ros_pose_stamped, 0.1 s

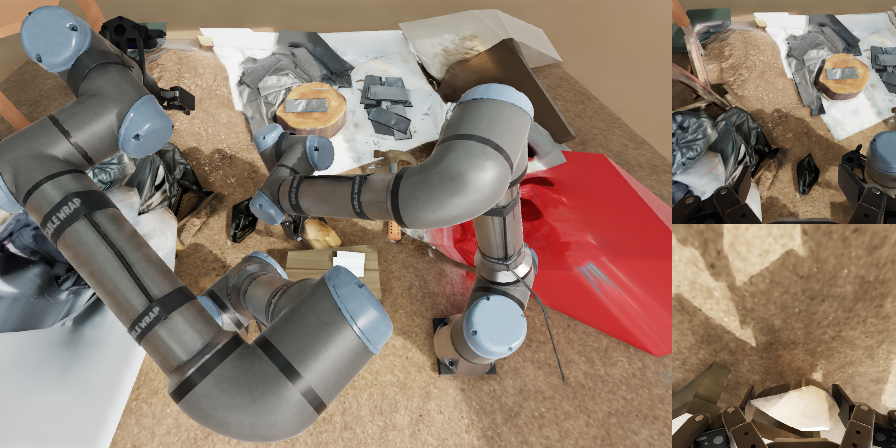R 293 72 40, -38 -33 -86, 73 -68 -6, 78. L 380 360 416, 48 -3 -88, -2 -100 2, 88. Camera -194 39 1002, 48 -2 -88, -1 -100 2
right_pose: {position: {x: 0.2934, y: 0.0719, z: 0.0398}, orientation: {x: 0.882, y: 0.394, z: -0.248, w: 0.076}}
right_gripper: {position: 0.0784}
left_pose: {position: {x: 0.3800, y: 0.3602, z: 0.4158}, orientation: {x: 0.968, y: -0.008, z: 0.249, w: 0.012}}
left_gripper: {position: 0.0876}

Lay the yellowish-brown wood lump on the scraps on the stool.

right_pose: {position: {x: 0.2911, y: 0.0654, z: 0.1045}, orientation: {x: 0.882, y: 0.394, z: -0.248, w: 0.076}}
right_gripper: {position: 0.0552}
